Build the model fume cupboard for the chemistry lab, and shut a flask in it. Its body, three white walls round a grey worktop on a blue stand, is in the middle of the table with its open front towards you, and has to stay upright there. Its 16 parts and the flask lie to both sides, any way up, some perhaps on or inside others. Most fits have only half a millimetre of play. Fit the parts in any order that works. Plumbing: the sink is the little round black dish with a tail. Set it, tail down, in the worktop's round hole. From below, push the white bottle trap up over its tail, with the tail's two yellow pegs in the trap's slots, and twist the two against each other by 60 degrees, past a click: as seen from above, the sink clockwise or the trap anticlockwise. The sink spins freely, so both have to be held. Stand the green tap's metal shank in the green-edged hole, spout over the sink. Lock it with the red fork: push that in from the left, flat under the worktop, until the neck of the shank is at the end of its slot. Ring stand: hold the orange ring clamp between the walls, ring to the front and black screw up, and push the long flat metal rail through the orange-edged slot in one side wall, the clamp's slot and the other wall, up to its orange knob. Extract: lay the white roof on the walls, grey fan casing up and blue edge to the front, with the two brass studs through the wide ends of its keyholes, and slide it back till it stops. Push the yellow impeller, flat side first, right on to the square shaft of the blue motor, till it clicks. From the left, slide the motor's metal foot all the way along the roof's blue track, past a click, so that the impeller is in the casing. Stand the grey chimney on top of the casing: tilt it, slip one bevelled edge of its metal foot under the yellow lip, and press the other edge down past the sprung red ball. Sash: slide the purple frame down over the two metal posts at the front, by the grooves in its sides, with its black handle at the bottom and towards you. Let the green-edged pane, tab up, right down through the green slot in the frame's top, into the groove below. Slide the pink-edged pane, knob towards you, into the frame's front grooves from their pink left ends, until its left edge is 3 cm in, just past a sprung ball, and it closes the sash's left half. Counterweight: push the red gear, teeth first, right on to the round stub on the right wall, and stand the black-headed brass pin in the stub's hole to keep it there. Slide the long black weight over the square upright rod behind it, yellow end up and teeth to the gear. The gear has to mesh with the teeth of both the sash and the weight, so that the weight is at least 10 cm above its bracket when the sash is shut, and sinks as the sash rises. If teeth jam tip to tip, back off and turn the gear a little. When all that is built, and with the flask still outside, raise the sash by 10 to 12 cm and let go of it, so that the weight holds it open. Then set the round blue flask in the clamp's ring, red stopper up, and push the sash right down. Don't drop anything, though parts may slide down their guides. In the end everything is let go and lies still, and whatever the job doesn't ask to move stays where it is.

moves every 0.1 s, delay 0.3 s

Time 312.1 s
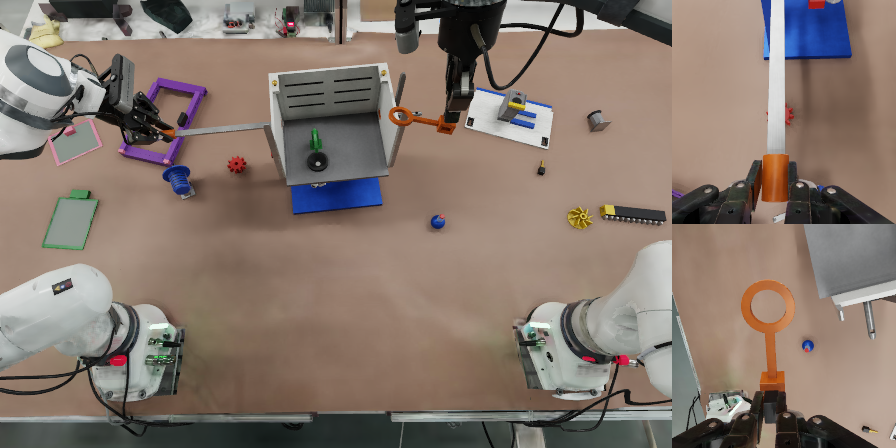C569 R547618343512596476513523597012e623564279 L396682379548587507512501401022e380562273

R499500502
hold
R493498503501493501490
R487497506502485502490
R483496509503477503490
R481495514504473502490
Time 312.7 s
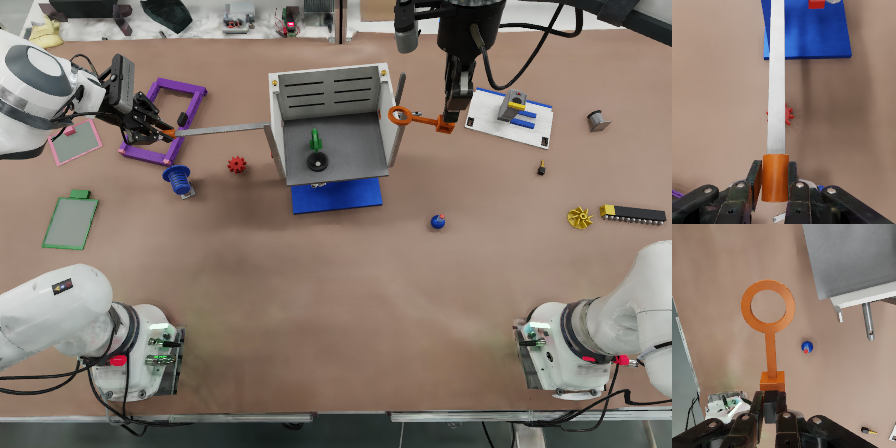C569 R547618344512596476512522597012e623564279 L396682379548587507512501401022e380562273

R481496518505472501490
R481497523506471500490
R480499525507471499490
R480499525507471499490
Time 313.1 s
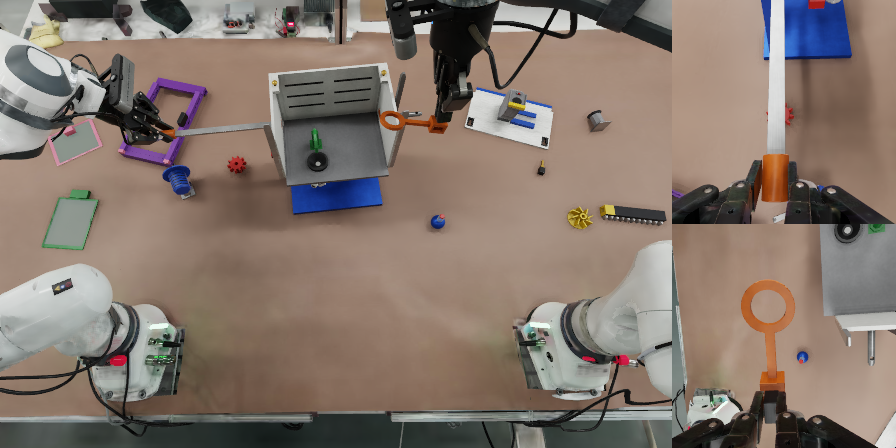C569 R542616343510597480489521597012e622564279 L396682379548587507512501401022e380562273

R480499525507471499490
R481498525506471499490
R482498525506471499490
R482498525507472499490
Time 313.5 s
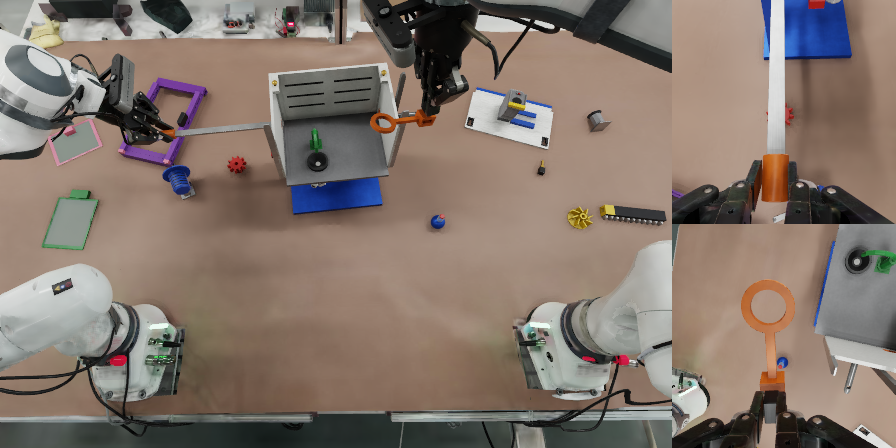C569 R536616347511599488462516591012e618565279 L396682379548587507512501401022e380562273

R482498526507472498490
R482498526508472498490
R482498526508471497490
R482499526508471497490
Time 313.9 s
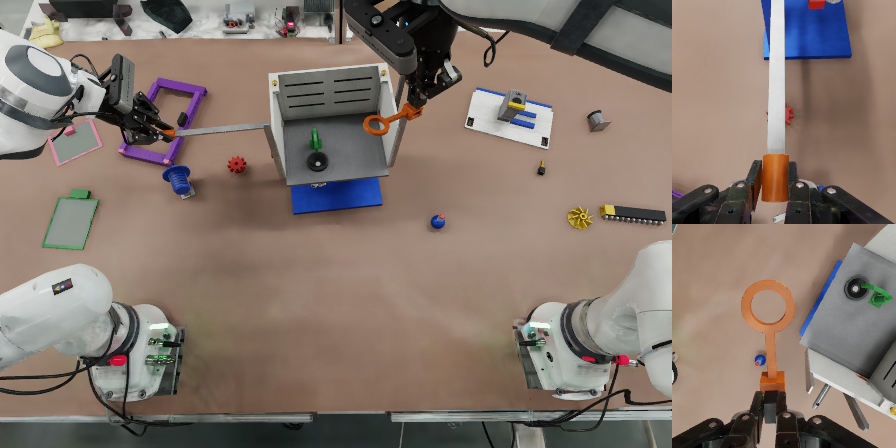C569 R532615350510599494441511580012e615565279 L396682379548587507512501401022e380562273

R482499526508472497490
R482499526508472497490
R482499526509472497490
R482499526509472497490
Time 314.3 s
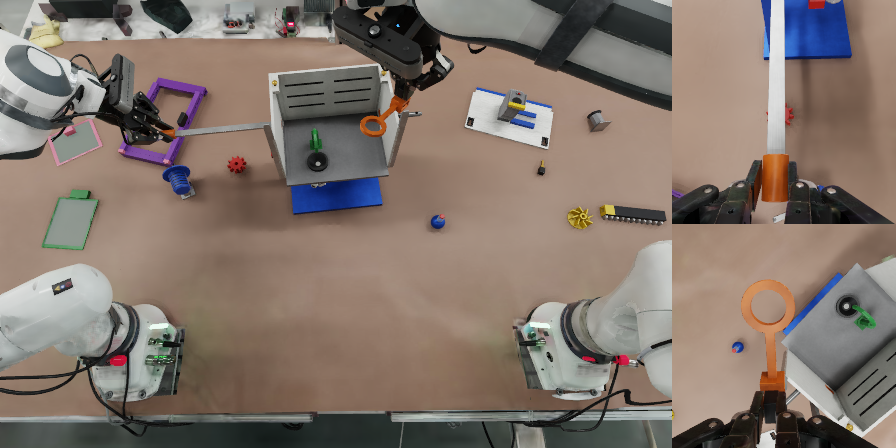C569 R526614354509600504419505558012e613566279 L396682379548587507512501401022e380562273

R482499525509472497490
R483500524508472497490
R483503525508472497490
R484505526508472497490
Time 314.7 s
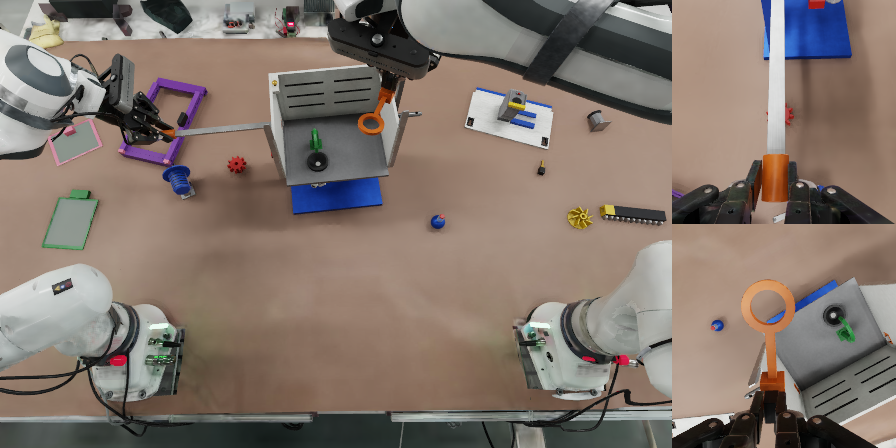C569 R520613358505599513406500534012e612566279 L396682379548587507512501401022e380562273

R484519530508474496490
R484531533508477496490
R488534532506482496490
R491541531505487495490
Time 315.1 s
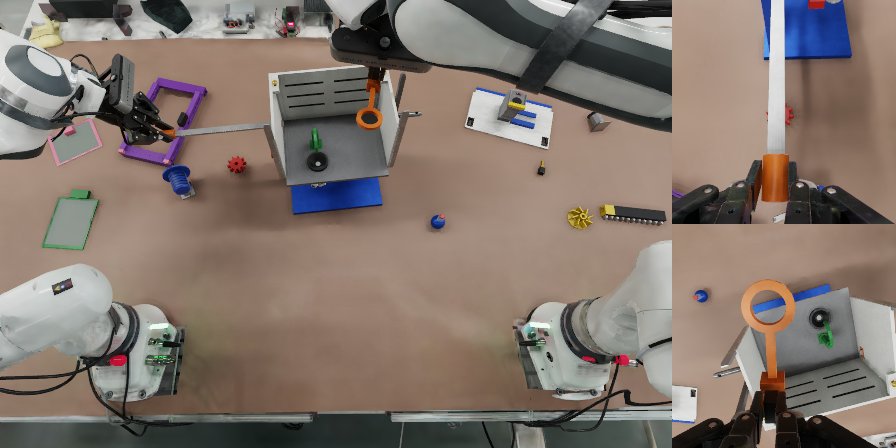C569 R515612361499598520401497511012e612566279 L396682379548587507512501401022e380562273

R493544531504492495490
R494547531503494496490
R496538526503496496490
R496539526502496496490
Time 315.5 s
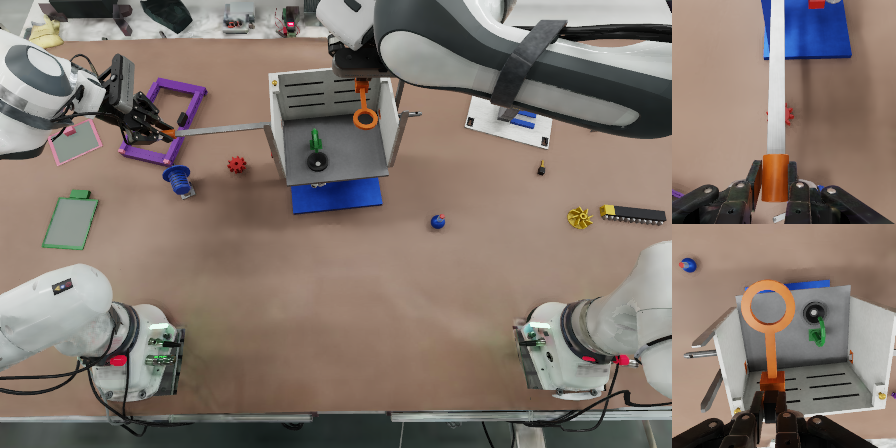C569 R510622368495597524400497494012e610567280 L396682379548587507512501401022e380562273

R496540526502497496490
R495544527501497497490
R496538524501498497490
R495541525500498497490
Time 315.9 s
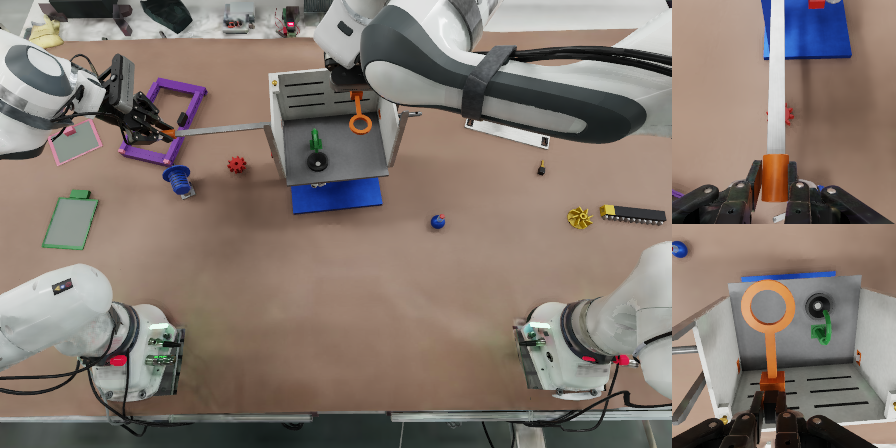C569 R509631373496597525400498492012e608568282 L396682379548587507512501401022e380562273

R494543525500498497490
R493547526500497498490
R493540522500497498490
R494542523499498498490
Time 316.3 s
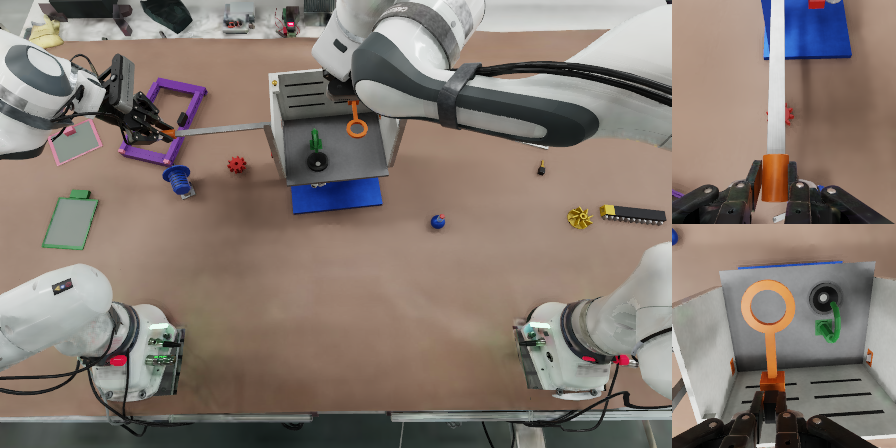C569 R508641378497596527400499493012e604570284 L396682379548587507512501401022e380562273

R493543523499498498490
R492546525499498498490
R494539523499497498490
R494538522499497498490
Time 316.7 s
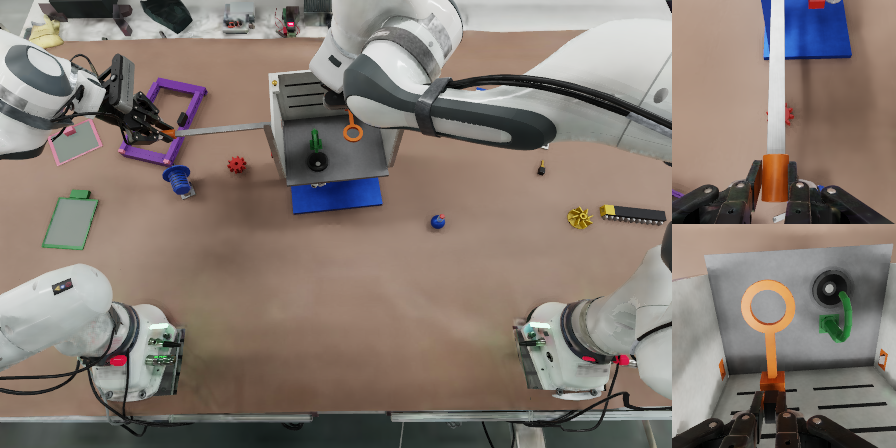C569 R507652383498596527400500493012e600573287 L396682379548587507512501401022e380562273

R494534520499497499490
R494530519
R494528517
R495523515
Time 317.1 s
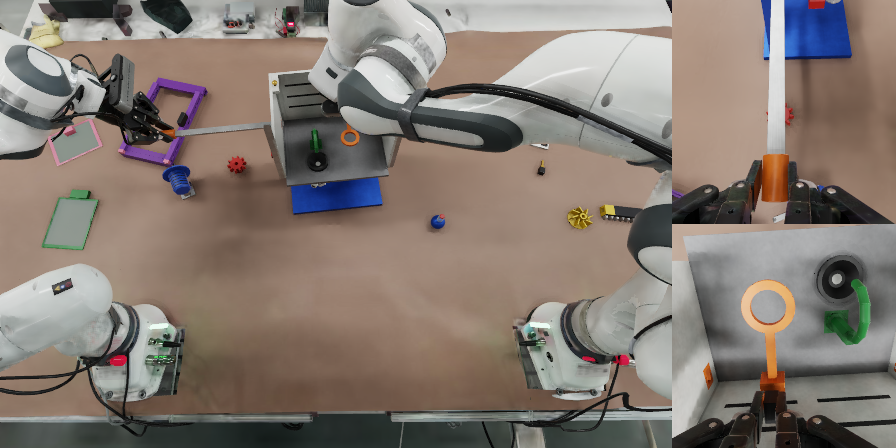C569 R505663387498596527400500492012e596577290 L396682379548587507512501401022e380562273

R496521513
R496519511499498498490
R497518511
R497518510
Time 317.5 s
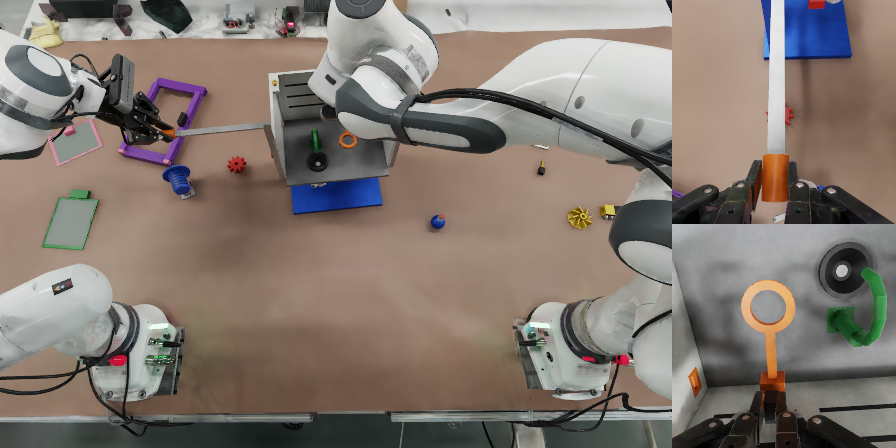C569 R505669389497596527400500492012e594579291 L396682379548587507512501401022e380562273

R497518511
R498519510
R498516510
R498514509
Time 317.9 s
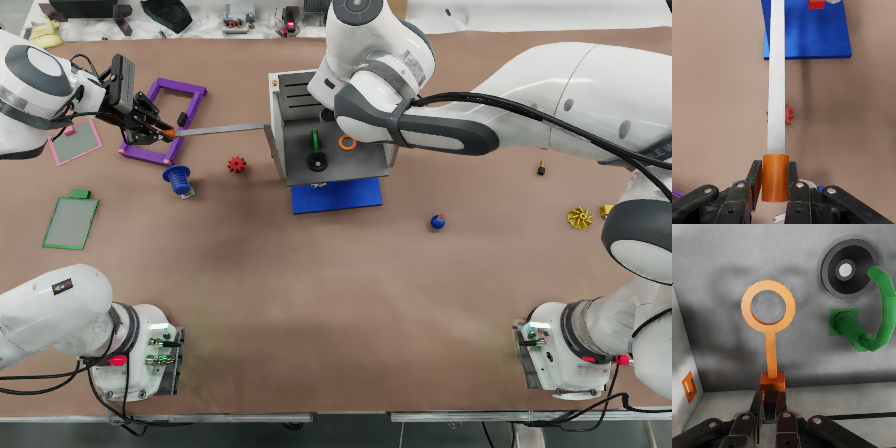C569 R504672390498596527400500492012e593580292 L396682379548587507512501401022e380562273

R499511509
R499510509
R499509509
R498509508
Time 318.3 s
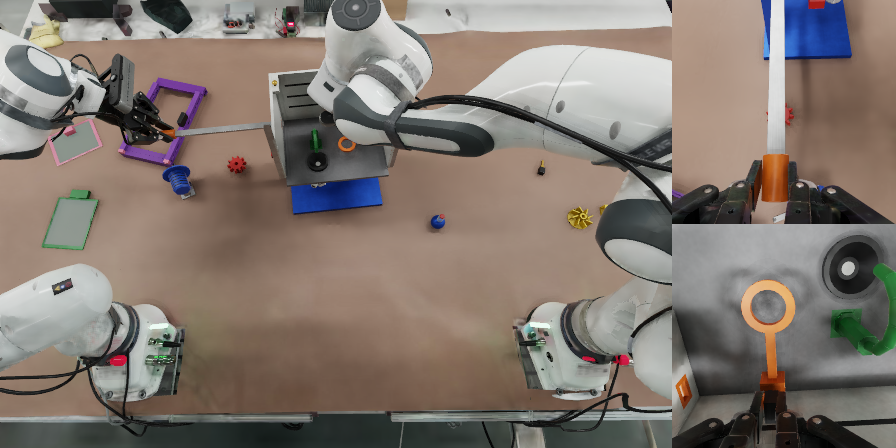C569 R504673390498596527400500492012e592581292 L396682379548587507512501401022e380562273

R497506507
R497503504
R497500502
R499498499
